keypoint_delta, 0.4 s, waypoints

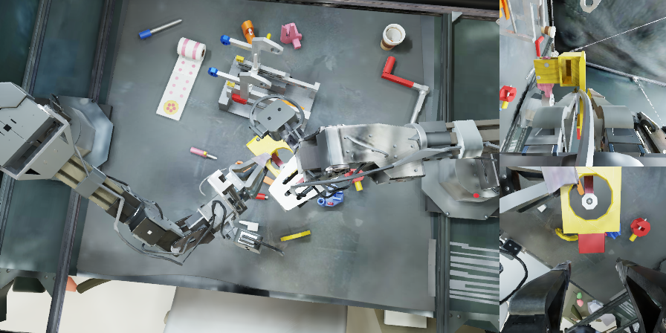R 105 658 99, 1 100 0, 76 0 65, 46. L 34 705 145, 76 0 65, -17 -96 20, 7. Camera 919, 1 98 19, 100 -1 0

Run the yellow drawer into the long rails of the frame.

R499499503494500496501501501 L500500500501506499499493501
